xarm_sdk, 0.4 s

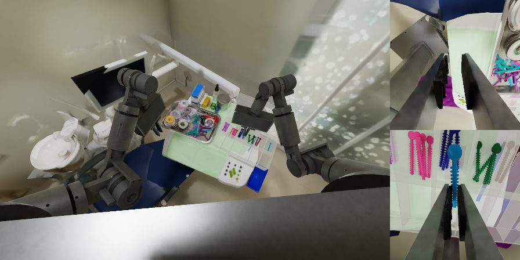R 481 -287 82, -1 1 -100, -41 -91 -1, 6. L 479 132 159, -9 -15 -98, 86 -50 0, 14. Base. Head -5 58. Camera 64 -6 816, 53 -4 -85, -8 -100 -1
right.set_servo_cartesian([480.8, -287.0, 82.0, -179.7, 0.7, -24.5])
right.set_gripper_position(49)
left.set_servo_cartesian([478.6, 132.3, 159.3, 180.0, 10.1, 59.9])
left.set_gripper_position(120)
base.move(0.0, 0.0, 0.0)
head.move(-4.9, 57.9)

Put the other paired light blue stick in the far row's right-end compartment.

right.set_servo_cartesian([438.7, -382.8, 80.8, -179.7, 2.6, -31.0])
right.set_gripper_position(36)
left.set_servo_cartesian([478.6, 132.3, 159.2, 179.9, 10.1, 59.8])
left.set_gripper_position(111)
head.move(-4.8, 57.8)
